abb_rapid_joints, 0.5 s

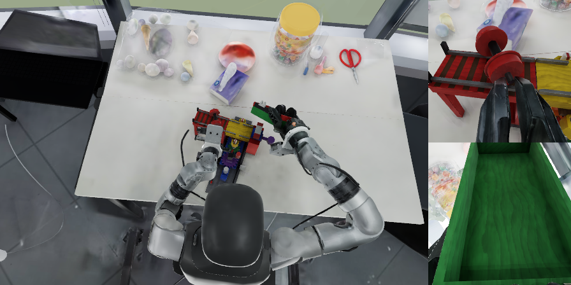R joints -92 -89 66 -23 -36 -7 31, 373 -129 273, 87 33 -35, -11 85 51, 69. L joints -37 15 -18 -24 -49 56 53, 374 52 125, 93 -8 -36, -9 -100 -2, 7. Camera -41 37 993, 39 2 -92, 9 -100 2
T_ROB_R: MoveAbsJ [-91.7,-89.5,65.8,-23.3,-36.4,-6.7,31.4], vmax, fine, tool0;
T_ROB_R: g_MoveTo 69.4;
T_ROB_L: MoveAbsJ [-37.0,14.9,-18.4,-24.4,-48.9,56.4,53.0], vmax, fine, tool0;
T_ROB_L: g_MoveTo 7.0;

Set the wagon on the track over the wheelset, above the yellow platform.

T_ROB_R: g_MoveTo 53.1;
T_ROB_L: MoveAbsJ [-35.2,28.0,-15.6,-26.0,-53.3,54.7,32.3], vmax, fine, tool0;
T_ROB_L: g_MoveTo 0.0;
